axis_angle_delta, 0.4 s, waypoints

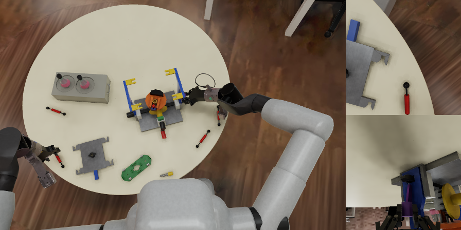R 528 -97 87, 36 62 -70, -82 57 9, 17. L 323 501 83, 1 0 -100, -48 87 -1, 33. Camera 63 -4 1176, 33 -2 -94, -11 -99 -2

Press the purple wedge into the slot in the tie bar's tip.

right position: -0.1 -0.2 -0.3; rotation: 0.43 0.59 -0.69 1.0; gripper: 0.0
left position: 0.0 0.0 0.0; rotation: 0.74 0.29 -0.61 0.1; gripper: 3.2
